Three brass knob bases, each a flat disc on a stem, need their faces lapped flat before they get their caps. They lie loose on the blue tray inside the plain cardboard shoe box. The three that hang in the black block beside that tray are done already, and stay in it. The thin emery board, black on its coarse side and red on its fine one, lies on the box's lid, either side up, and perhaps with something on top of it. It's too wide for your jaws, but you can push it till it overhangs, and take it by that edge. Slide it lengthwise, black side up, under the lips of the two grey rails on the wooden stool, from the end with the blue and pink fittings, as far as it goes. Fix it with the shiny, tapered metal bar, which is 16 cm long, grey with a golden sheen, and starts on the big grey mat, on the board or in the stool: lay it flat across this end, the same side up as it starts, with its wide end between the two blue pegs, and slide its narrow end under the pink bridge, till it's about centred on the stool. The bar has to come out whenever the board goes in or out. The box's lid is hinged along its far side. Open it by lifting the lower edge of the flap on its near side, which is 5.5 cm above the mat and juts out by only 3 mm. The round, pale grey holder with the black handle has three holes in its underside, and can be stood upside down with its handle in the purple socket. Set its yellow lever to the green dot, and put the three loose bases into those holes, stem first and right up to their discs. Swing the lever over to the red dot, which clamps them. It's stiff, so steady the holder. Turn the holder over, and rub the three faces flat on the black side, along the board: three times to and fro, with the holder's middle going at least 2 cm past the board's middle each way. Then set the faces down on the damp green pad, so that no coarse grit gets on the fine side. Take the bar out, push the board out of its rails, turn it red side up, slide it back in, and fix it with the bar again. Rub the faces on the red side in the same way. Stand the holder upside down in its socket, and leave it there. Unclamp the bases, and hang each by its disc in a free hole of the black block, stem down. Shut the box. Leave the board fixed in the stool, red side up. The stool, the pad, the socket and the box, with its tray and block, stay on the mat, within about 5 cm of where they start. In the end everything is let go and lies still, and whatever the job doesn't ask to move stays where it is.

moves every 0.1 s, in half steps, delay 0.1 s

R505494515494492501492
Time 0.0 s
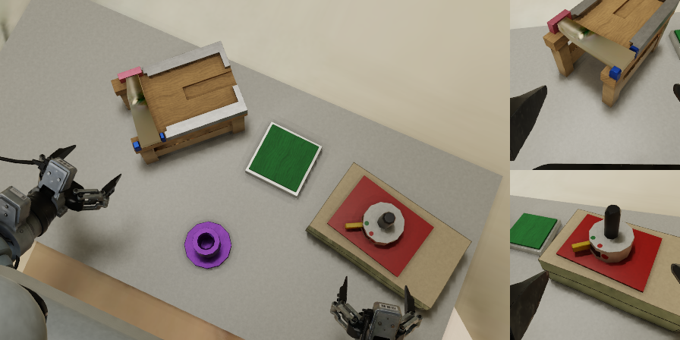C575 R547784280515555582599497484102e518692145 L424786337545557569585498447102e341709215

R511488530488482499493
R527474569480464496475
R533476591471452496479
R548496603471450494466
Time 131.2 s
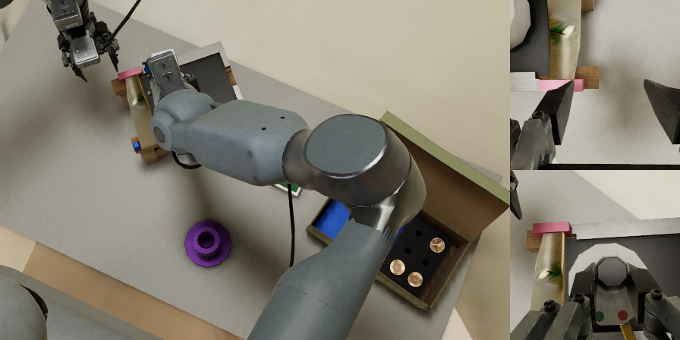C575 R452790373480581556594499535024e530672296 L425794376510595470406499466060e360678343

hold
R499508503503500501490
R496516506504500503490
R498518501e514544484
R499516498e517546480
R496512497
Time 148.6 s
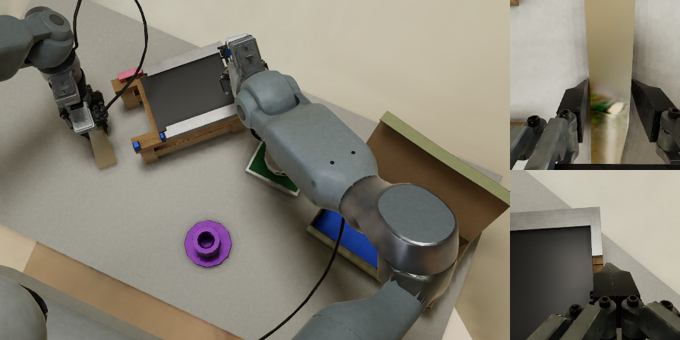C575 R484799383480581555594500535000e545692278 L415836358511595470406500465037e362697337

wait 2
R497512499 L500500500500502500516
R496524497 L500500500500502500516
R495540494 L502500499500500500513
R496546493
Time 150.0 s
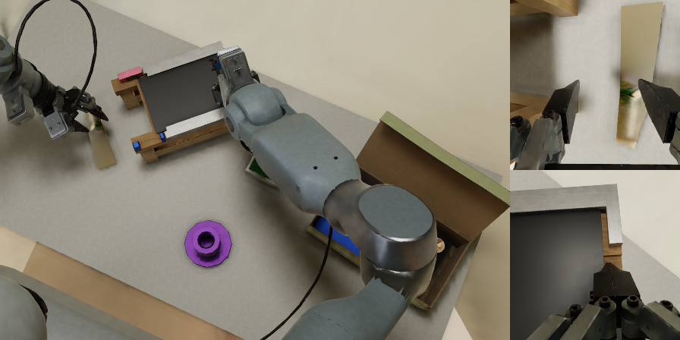C575 R479808382481581556594499534000e540698279 L418821360549587494417544465050e338686326

R447500479 L499478480526490449493
R446502477 L497480484526490449500
R446500477 L494484487526490449495
R446500477 L492488488527488451500
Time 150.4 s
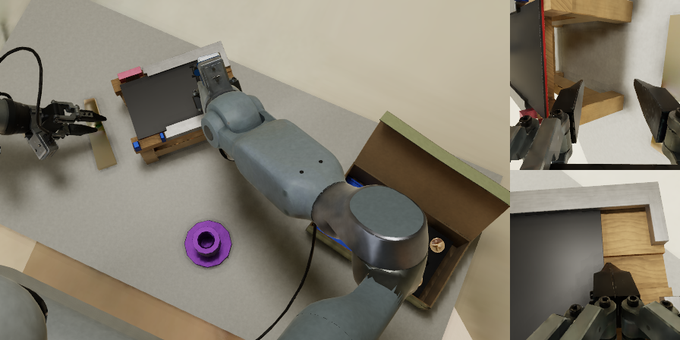C575 R469808378481580556594499534000e538700280 L421812359580559514446580473043e332689318

R456500484 L492488488529488450500
R464500486 L492490488529490450500
R482500491e496514493 L491496491524490459495
R490502494e499510494 L491498495522490467495e553600449
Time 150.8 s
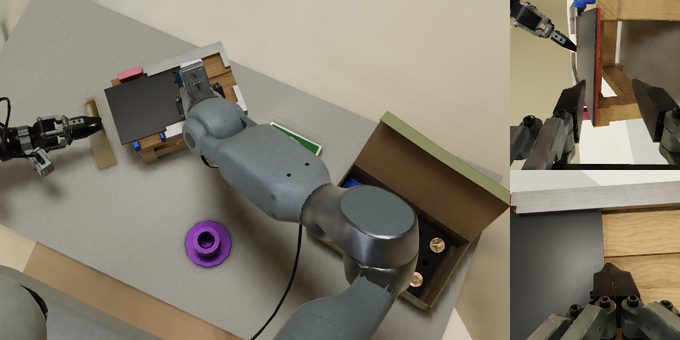C575 R462808376480580556594499535000e536701280 L422805356594519529484598489040e338706313

R498502496 L489498501515494477500e541574456
L488504503509494487500
L488504508506496495500
L494504501
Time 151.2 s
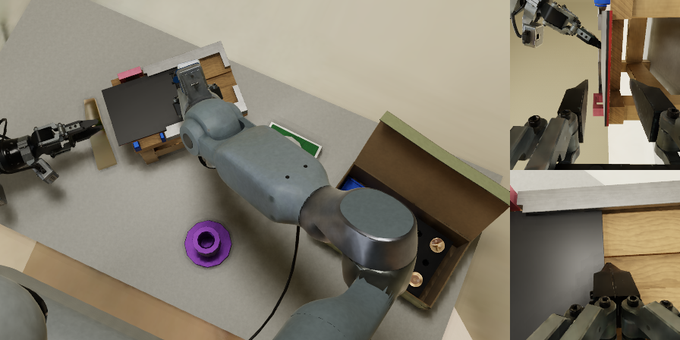C575 R461808375480581556594499535000e535702280 L421804356594500534501600498036e346719306

L496504500
hold
hold
hold
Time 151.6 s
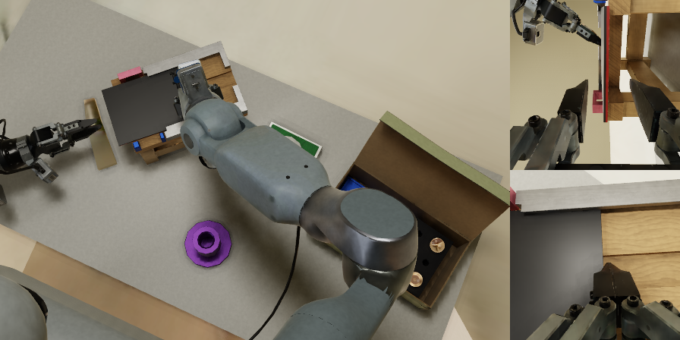C575 R462808375480581556594499535000e535702279 L420804356594499534501600499036e347721306

hold
L517500503
L532500511
L550494520
L555492526
